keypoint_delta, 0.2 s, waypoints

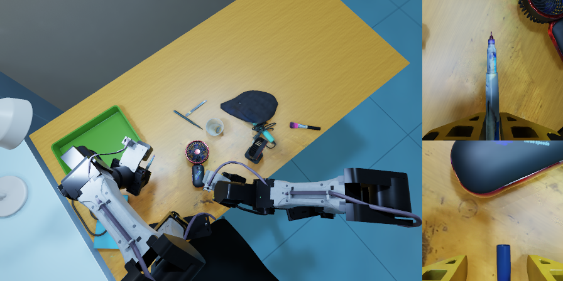R 16 855 64, -49 85 19, 35 0 94, 40. L -206 732 98, 29 92 26, 89 -17 -43, 7. Camera 868, -1 97 26, 100 1 0

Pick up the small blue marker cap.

R500504500506502505503502496 L500500500494501503507499497
